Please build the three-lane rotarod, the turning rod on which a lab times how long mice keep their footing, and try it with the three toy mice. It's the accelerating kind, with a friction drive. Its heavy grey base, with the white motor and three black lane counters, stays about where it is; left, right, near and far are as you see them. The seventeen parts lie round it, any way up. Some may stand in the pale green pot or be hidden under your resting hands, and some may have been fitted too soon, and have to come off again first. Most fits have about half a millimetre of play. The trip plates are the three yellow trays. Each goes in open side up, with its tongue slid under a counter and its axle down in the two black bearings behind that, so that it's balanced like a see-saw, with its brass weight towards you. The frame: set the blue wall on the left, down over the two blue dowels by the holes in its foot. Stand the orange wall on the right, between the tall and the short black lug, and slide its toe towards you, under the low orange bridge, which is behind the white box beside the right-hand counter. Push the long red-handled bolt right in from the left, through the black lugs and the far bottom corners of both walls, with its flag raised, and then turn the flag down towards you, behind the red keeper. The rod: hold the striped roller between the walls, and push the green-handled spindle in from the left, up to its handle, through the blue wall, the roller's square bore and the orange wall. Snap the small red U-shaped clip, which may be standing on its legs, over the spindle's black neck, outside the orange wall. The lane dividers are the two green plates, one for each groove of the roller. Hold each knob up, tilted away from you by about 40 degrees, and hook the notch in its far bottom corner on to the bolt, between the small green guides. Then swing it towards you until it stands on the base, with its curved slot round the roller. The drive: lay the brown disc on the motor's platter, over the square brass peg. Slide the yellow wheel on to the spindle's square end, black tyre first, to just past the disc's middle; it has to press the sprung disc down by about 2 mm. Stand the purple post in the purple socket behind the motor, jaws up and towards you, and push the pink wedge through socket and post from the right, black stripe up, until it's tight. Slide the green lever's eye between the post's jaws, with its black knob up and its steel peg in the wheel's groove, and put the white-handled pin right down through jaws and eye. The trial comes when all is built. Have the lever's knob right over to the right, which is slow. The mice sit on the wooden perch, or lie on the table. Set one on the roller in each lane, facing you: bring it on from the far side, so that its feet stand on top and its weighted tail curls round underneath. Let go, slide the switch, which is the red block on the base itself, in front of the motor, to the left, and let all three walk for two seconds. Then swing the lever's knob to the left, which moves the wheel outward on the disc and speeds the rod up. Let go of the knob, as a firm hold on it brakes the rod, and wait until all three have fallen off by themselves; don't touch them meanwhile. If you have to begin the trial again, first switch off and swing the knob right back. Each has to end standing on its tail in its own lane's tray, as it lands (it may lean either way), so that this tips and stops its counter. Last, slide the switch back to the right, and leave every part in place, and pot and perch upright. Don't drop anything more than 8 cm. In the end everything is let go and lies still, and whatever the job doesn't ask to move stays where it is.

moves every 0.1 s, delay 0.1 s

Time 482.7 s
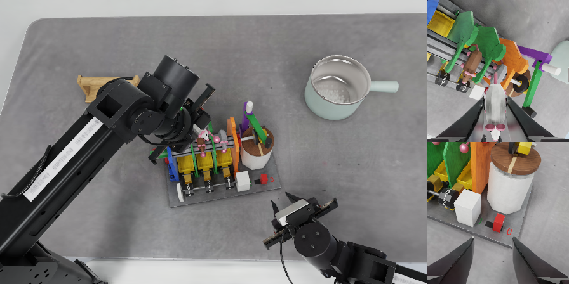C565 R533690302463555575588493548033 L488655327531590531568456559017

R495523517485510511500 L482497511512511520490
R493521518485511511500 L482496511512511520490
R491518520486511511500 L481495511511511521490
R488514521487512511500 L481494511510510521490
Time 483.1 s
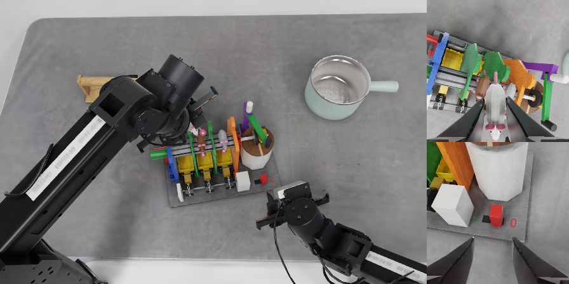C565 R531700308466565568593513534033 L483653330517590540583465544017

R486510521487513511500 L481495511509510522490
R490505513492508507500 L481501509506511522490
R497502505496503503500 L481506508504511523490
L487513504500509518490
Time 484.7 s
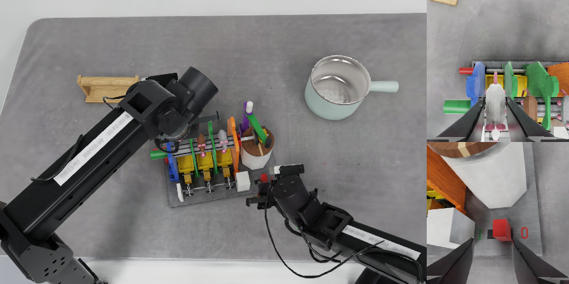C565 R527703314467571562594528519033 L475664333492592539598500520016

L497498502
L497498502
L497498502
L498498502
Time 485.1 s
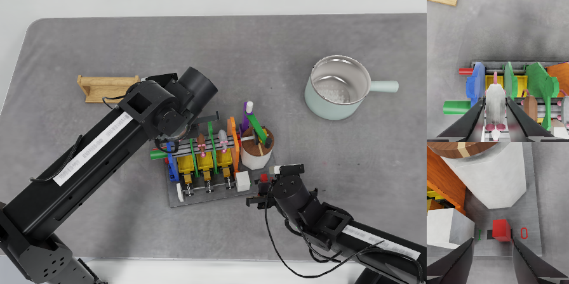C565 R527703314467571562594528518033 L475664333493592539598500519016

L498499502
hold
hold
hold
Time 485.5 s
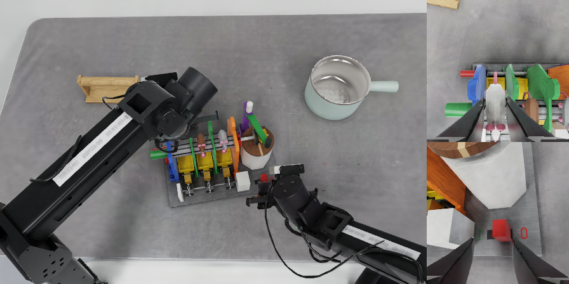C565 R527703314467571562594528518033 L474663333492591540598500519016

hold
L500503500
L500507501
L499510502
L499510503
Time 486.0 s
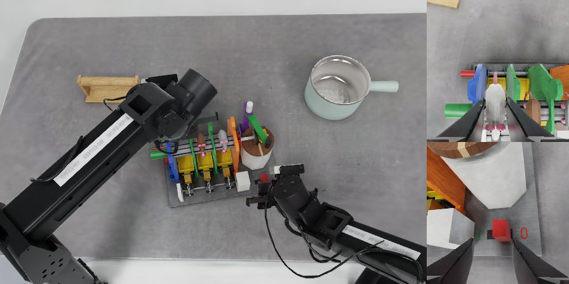C565 R527703314467571562594528518033 L474665334491591540598501519016

L500510502
L501510501
L501510500
L501509500
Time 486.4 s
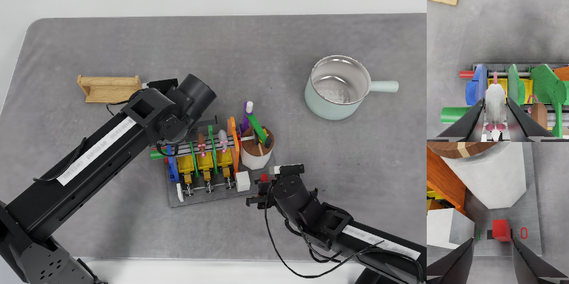C565 R527703314467571562594528518033 L474669334491591540598501519017

L502508499
L502507497
L502507495
L503507494
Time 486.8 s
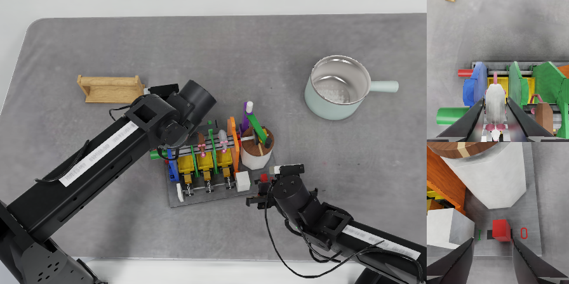C565 R527703314467571562594528518033 L474673333491591540598501519017

L503505494
L503504493
L503503492
L503503492
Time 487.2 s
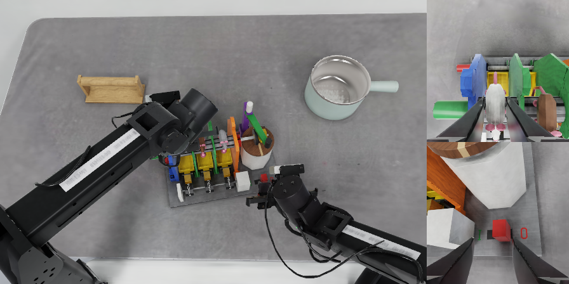C565 R527703314467571562594528518033 L474675331491591540598501519017

L503503492
L502504493
L502504494
L502502497495500498490
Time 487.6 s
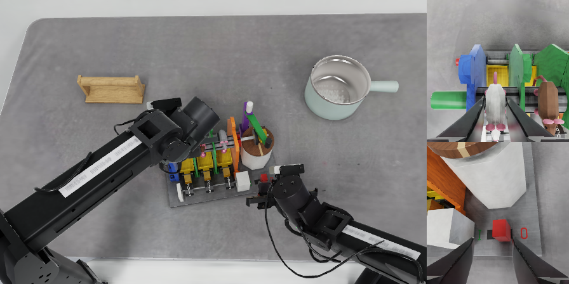C565 R527703314467571562594528518033 L475676328491591541598501519017

L502501500490500497490
L501503501486500497490
L500505498485501498490
L500504497485501498490
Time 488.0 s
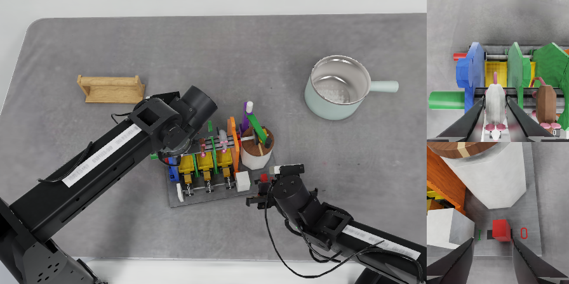C565 R527703314467571562594528518033 L475676329494595531598500520017

L500504498485501497490
L500504497489501498490
L501503496494501499490
L502502496497501500514
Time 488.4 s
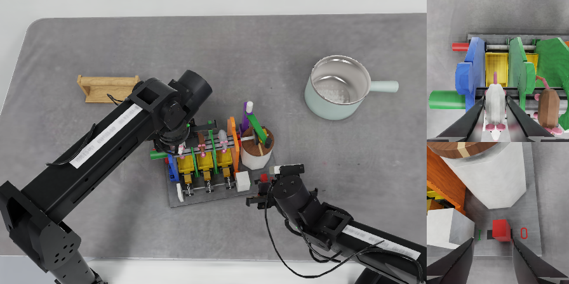C565 R527703314467571562594528518033 L474677329496598518598500519017

L502502497498501500510
L502502497498501500507
L502502497
L502502498
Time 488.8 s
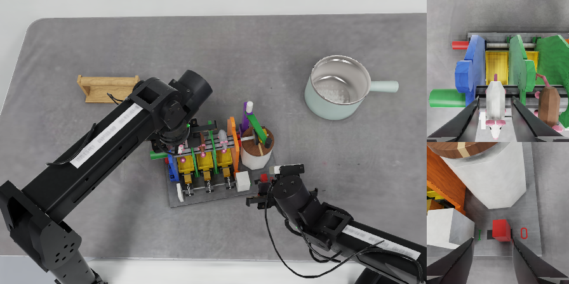C565 R527703314467571562594528518033 L475677329496598517598500519026

L501501498
hold
hold
hold
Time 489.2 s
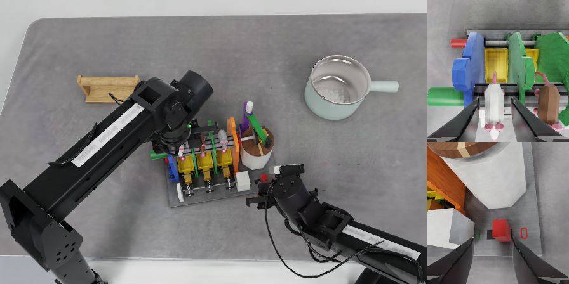C565 R527703314467571562594528518033 L475677328496599516598501519026

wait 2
L500490498
L501480496
L501475495
L500476494
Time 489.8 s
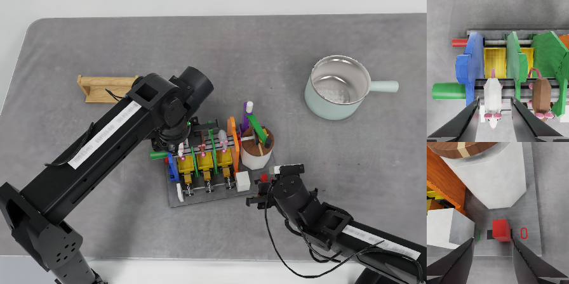C565 R527703314467571562594528518033 L476672328497599517598500518026

L489472491503500500500
L480467489507501500500
L468474490509502500500
L461487493510502500500
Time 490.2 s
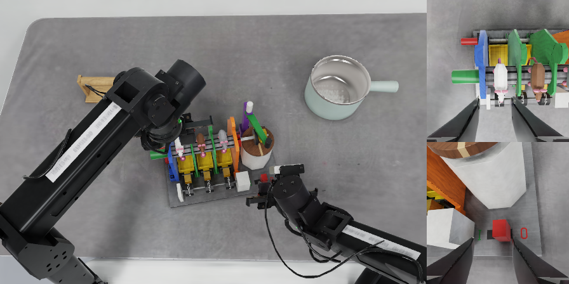C565 R527703314467571562594528518033 L472661324499598522599498516026

L460496495509502500500
L477496499507502499500
L477498500508503499500
L470503499509503499500
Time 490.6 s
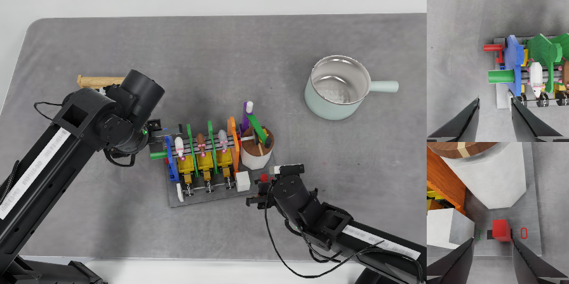C565 R527703314467571562594528518033 L459659321500596530599496514026

L462502497510503499500
L477500500508503499500
L478501500507503498500
L473504500508503498500
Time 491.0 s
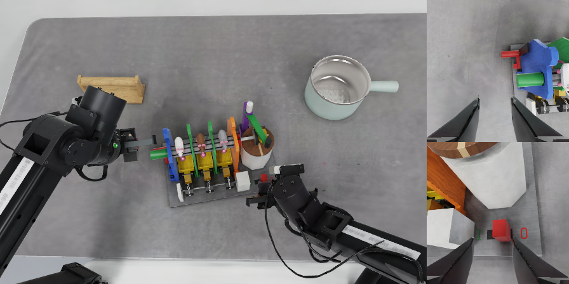C565 R527703314467571562594528518033 L447661320502593538599494511026

L465504498510503498500
L478501500508504499500
L478500500508504499500
L474502500509504498500
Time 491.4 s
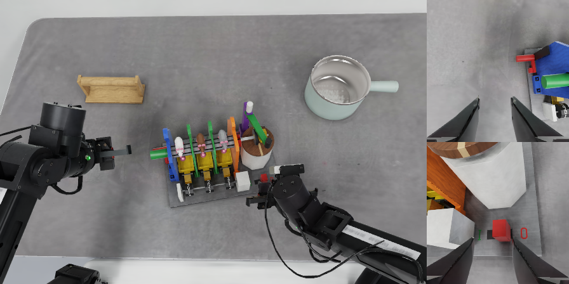C565 R527703314467571562594528518033 L436663318504589544599491508026

L471502498509504499500
L478500500509504499500
L483499501508504499500
L486498501507504499500
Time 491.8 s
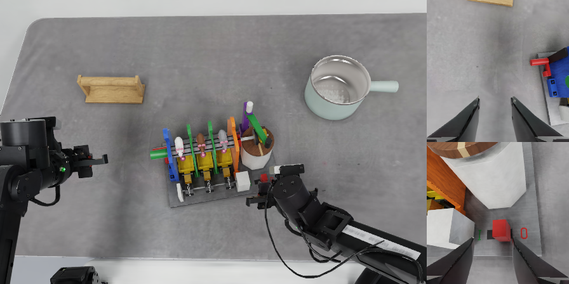C565 R527703314467571562594528518033 L426665316506586551599489506026

L489497501506503500500
L492497501505503500500
L493497502505502500500
L493497502504502500500
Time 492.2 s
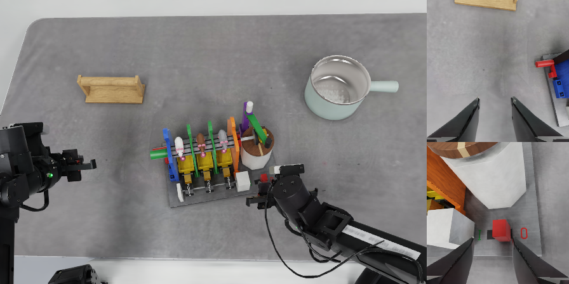C565 R527703314467571562594528518033 L421666316508584554599488503026

L493497502504502500500
L493497501504502499500
L495497501504501499500
L498496502504501500500
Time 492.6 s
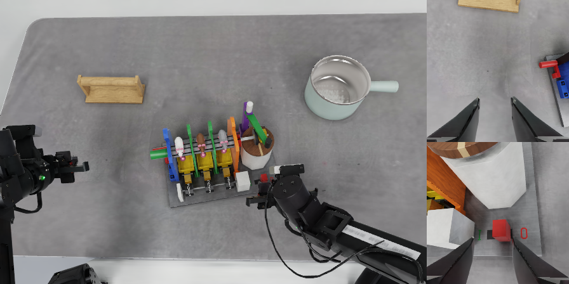C565 R527703314467571562594528518033 L418666315509582556599487502026

L500496503503501500500
L500497503503501500500
L500497503
L500497503
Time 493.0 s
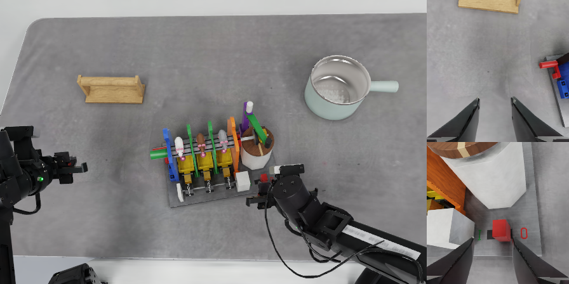C565 R527703314467571562594528518033 L418666315510582557599487501026

L500497502
hold
hold
hold
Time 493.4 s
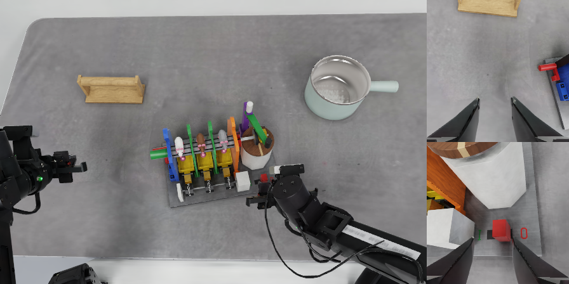C565 R527703314467571562594528518033 L418665316510581558599487501026

hold
R500503503
R499506505
R498505505
R497504505
R497506506
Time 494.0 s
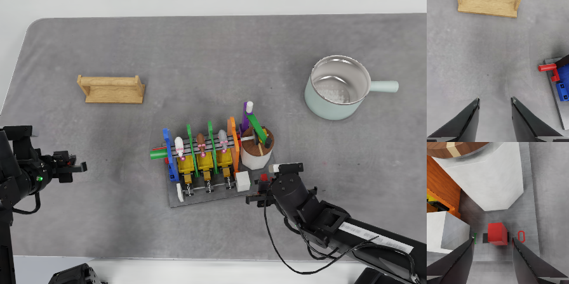C565 R527705316468571562595527518033 L418665316510581558599487501026

R497505505
R497505505
R497506506
R497505505501500501500
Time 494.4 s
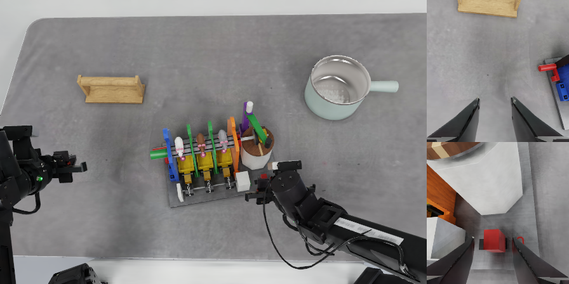C565 R527708318468572562595527517033 L418665316510581558599487501026

R493500502501499502483
R491497500501498503483
R490496499500498503490
R488496498500498504500
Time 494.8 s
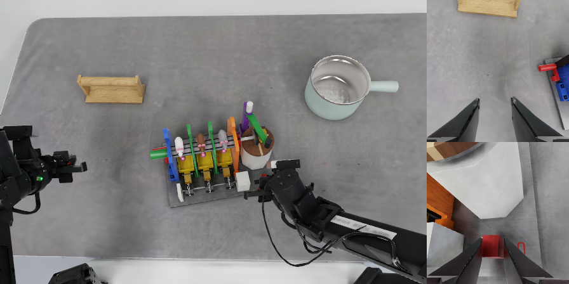C565 R527709319468571563595527517018 L418665316510581558599487501026

R486495498500497505500
R483493498501496506500
R481493498500495507500
R478492498500495508500
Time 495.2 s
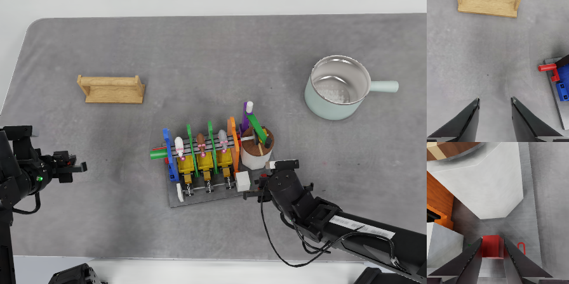C565 R527709319470571564595525517018 L418665316510581558599487501026

R477491497500494508500
R475490496500493509500
R473489496500493510500
R472489496500492510500
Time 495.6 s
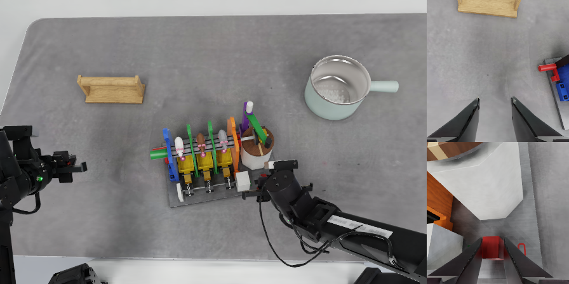C565 R526709320471571564596524516018 L418665316510581558599487501026

R473489496500492510500
R475489496500492510500
R479489497500494509500
R479489497500494509500
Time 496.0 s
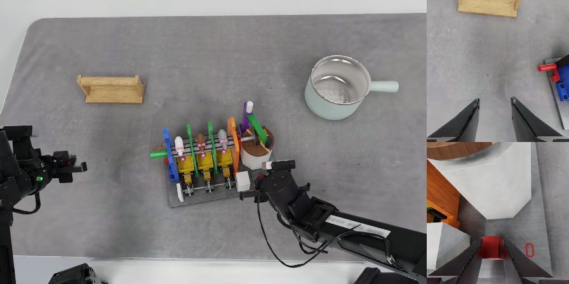C565 R525709319469571564595525518018 L418665316510581558599487501026

R479490497500494509500
R483491498500495507500
R483491498500495507500
R483491498500495507500
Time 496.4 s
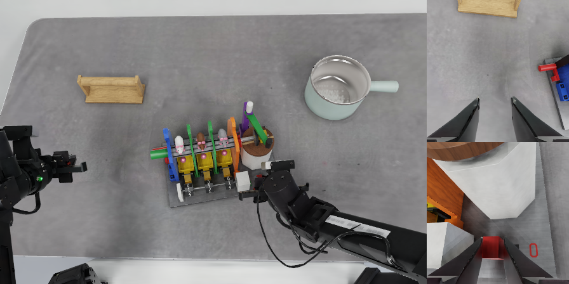C565 R524708319468570563595527518018 L418665316510581558599487501026

R483491498500495508500
R483491498500495507500
R483491498500495507500
R494497499500498504507
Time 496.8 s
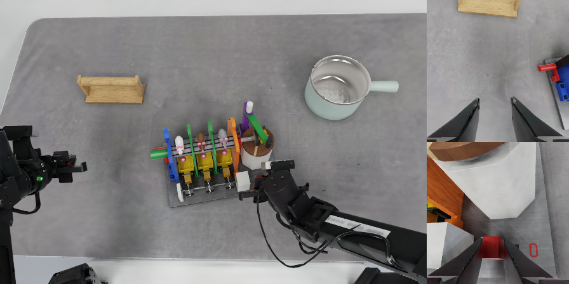C565 R524708319468571563595526518018 L418665316510581558599487501026

R504502501499502500507
R505497496
R507491490
R508489486
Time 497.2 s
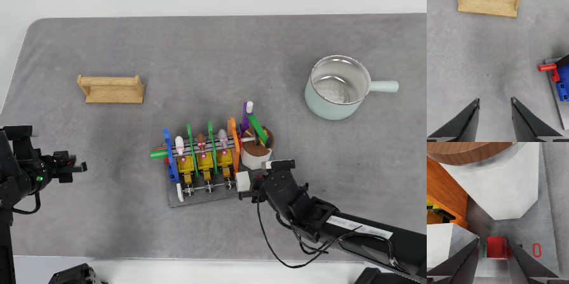C565 R523706318466570563594529519024 L418665316510581558599487501026

R508491484
R509480483501501495500
R513469484503503491500
R518457493505504489500
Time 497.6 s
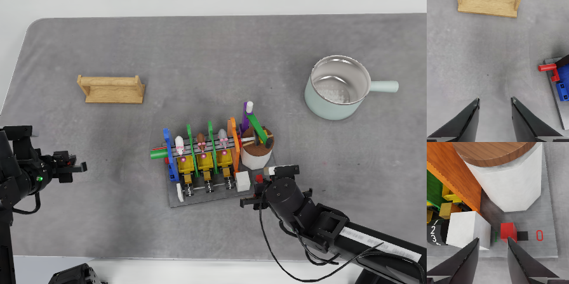C565 R523698313465568564594529520024 L418665316510581558599487501026

R524453500505504488500
R529452508505503486500
R530453511505502486500
R531459517505503486500
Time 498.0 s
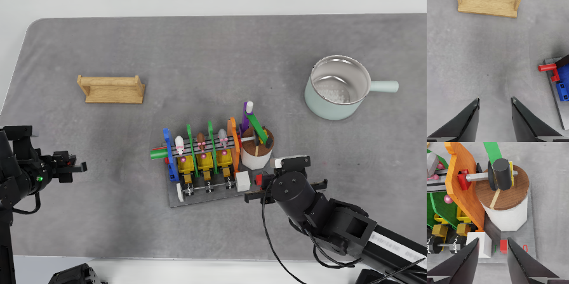C565 R527677314472566570596519521024 L418665316510581558599487501026

R530464521504503486500
R523485524503502488500
R516503522502501490500
R509511516501500492500
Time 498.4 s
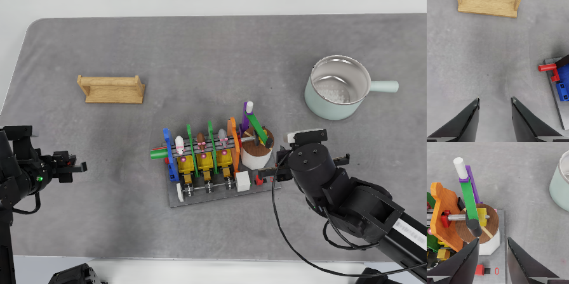C565 R535664322482564575598506519024 L418665316510581558599487501026

R504510512501500495500
R503511510
R503512509
R503509505
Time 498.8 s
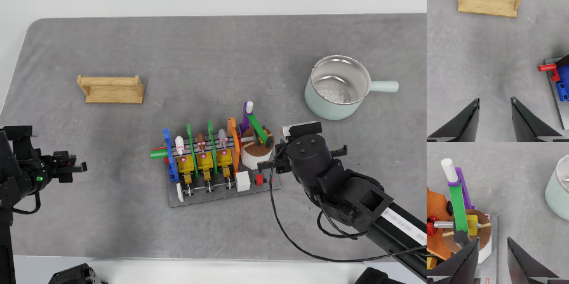C565 R535667327484564575598502519024 L418665316510581558599487501026

R503507504
R503508504
R503510505
R503510505
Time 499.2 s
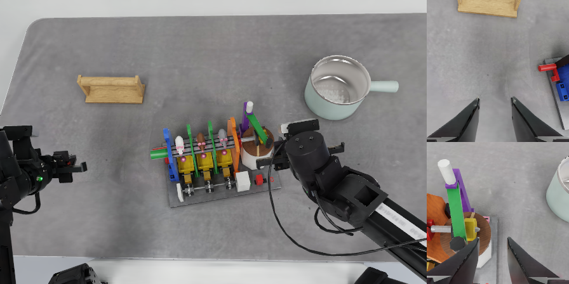C565 R535669329484563576598502520024 L418665316510581558599487501026

R503509506
R504508503
R504506501
R504505500
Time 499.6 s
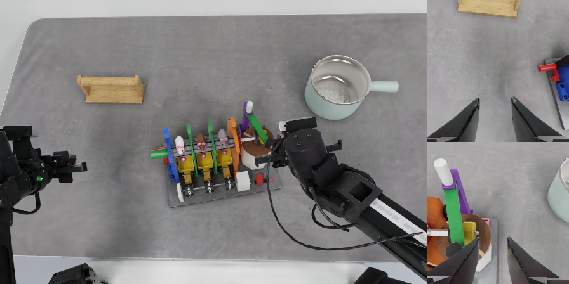C565 R535670331484563576598502520024 L418665316510581558599487501026

R505504500
R505504499
R504504499
R504504499
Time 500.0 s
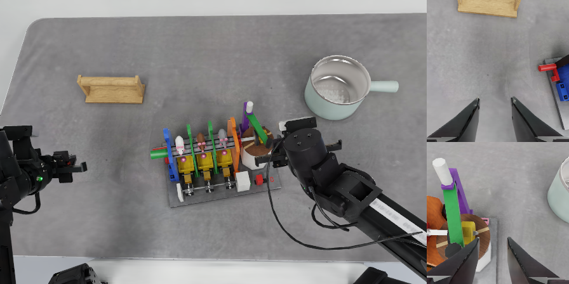C565 R535671331484564575598502520024 L418665316510581558599487501026

R504503499
R503502500
hold
hold
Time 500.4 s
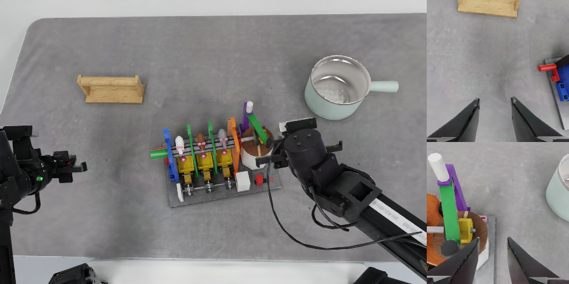C565 R535671331485564575598501519024 L418665316510581558599487501026

hold
hold
hold
hold
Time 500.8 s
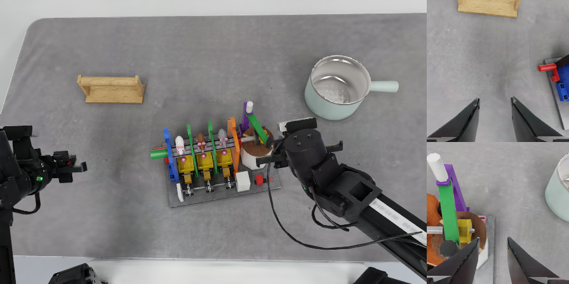C565 R536671331485564575598501519024 L418665316510581558599487501026

hold
hold
hold
hold
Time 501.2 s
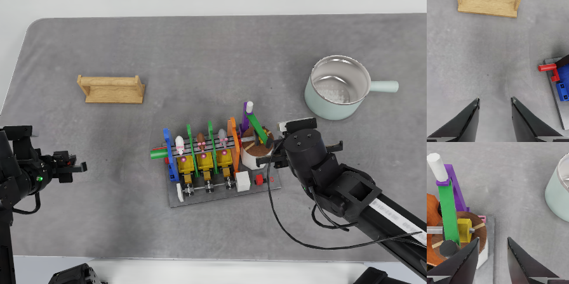C565 R536671331485564575598501519024 L418665316510581558599487501026

hold
hold
hold
hold
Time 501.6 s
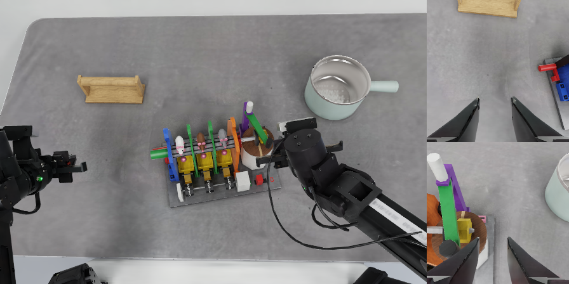C565 R536671331485564575598501519024 L418665316510581558599487501026

hold
hold
hold
hold
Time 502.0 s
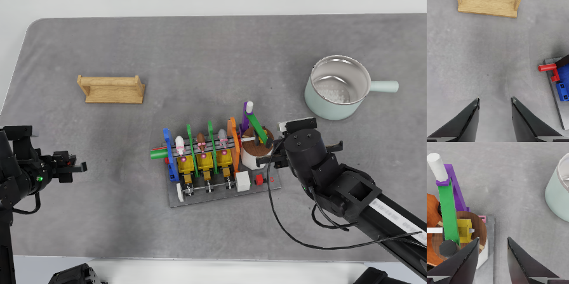C565 R536671331485564575598501519024 L418665316510581558599487501026

hold
hold
hold
hold
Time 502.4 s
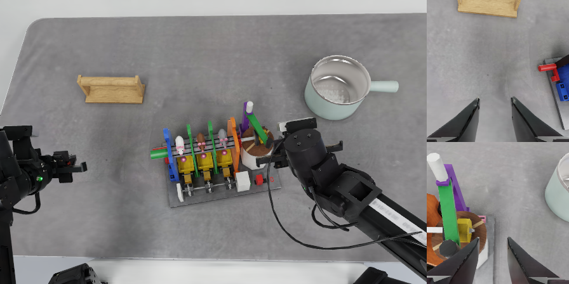C565 R536671331485564575598501519024 L418665316510581558599487501026

hold
hold
hold
hold
